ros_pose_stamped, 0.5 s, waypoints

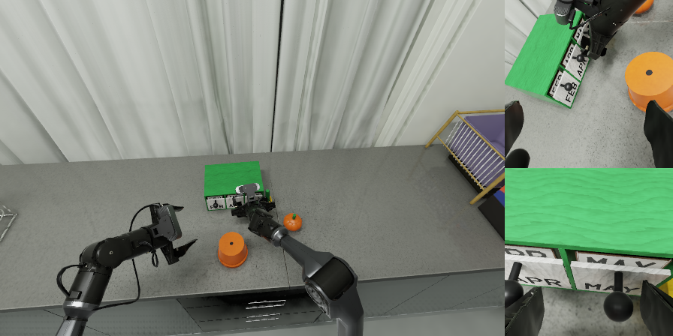R 479 -52 62, 75 12 -65, 15 -99 0, 68. L 301 133 236, 58 -58 -58, -81 -32 -49, 86. Camera -50 -27 854, 66 -4 -75, -7 -100 0
right_pose: {position: {x: 0.4793, y: -0.0524, z: 0.0624}, orientation: {x: -0.905, y: -0.069, z: -0.419, w: 0.034}}
right_gripper: {position: 0.0681}
left_pose: {position: {x: 0.3006, y: 0.1328, z: 0.2357}, orientation: {x: 0.672, y: -0.580, z: 0.459, w: 0.034}}
left_gripper: {position: 0.0859}

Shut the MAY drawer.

right_pose: {position: {x: 0.4828, y: -0.0574, z: 0.0641}, orientation: {x: -0.904, y: -0.062, z: -0.422, w: 0.028}}
right_gripper: {position: 0.0686}
left_pose: {position: {x: 0.3005, y: 0.1327, z: 0.2359}, orientation: {x: 0.672, y: -0.580, z: 0.459, w: 0.034}}
left_gripper: {position: 0.0866}
